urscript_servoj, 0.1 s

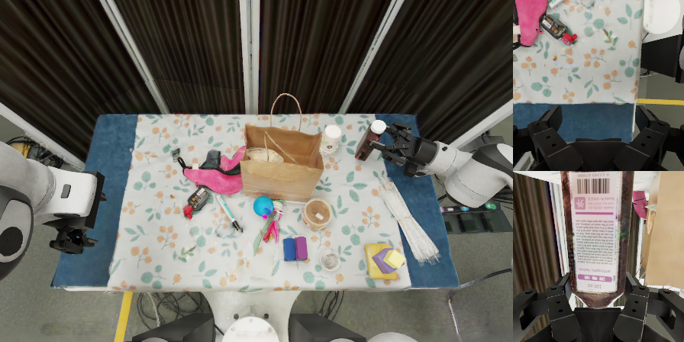R joints 90 -90 -112 -98 15 117 20, 611 -385 151, 38 92 8, -92 38 5, 56. L joints 3 -39 7 -155 5 116 51, 329 307 302, 0 0 -100, -100 0 0, 85. Camera 200 -37 872, 38 1 -92, 0 -100 -2
servoj([1.5763, -1.5664, -1.9626, -1.7089, 0.2538, 2.0395, 0.3454]) # right
rq_move(87) # right
servoj([0.0510, -0.6855, 0.1185, -2.7055, 0.0827, 2.0162, 0.8854]) # left
rq_move(1) # left

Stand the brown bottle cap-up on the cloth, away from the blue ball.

servoj([1.6299, -1.5797, -1.9641, -1.6028, 0.2771, 1.9537, 0.3083]) # right
rq_move(120) # right
rq_move(0) # left
